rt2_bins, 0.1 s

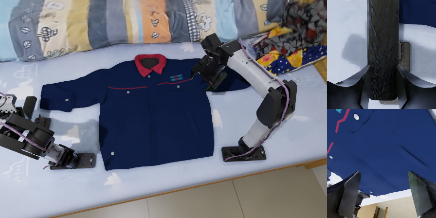R 297 -205 187, 22 14 -97, -66 -71 -25, 80. L 184 618 106, 74 3 -68, 0 -100 -5, 37. Camera -209 -18 964, 44 -2 -90, -4 -100 0

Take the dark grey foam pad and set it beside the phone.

0 128 128 128 128 128 128 19 121 145 125 127 128 131 255
